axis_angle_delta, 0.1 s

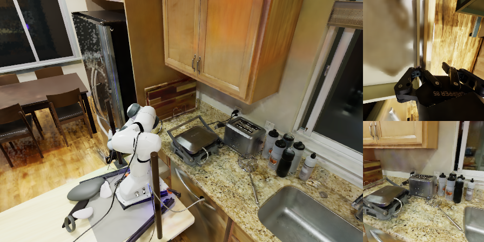R -9 560 -218, -22 -9 -97, -97 1 22, 60. Camera -319 -803 1060, 51 67 -55, 80 -60 0

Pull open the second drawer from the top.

position: 0.4 0.0 0.4; rotation: -0.29 -0.94 0.20 0.7; gripper: 6.0
